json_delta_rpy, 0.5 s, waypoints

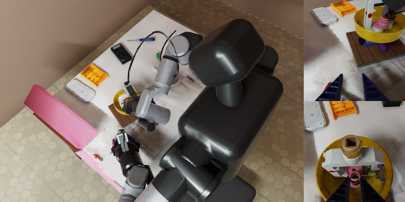R 416 16 126, 72 -22 -66, -30 -95 -1, 17. L 340 162 96, 77 -49 -40, -54 -84 0, 32. Camera -42 415 1153, 32 -39 -86, -78 -62 -1

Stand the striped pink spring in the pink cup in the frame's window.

{"right": {"position": {"x": 8.6, "y": -1.9, "z": -3.3}, "rotation": {"roll": 0.0, "pitch": 0.0, "yaw": -0.1}, "grip": 0.00}, "left": {"position": {"x": -0.1, "y": -0.2, "z": 0.0}}}
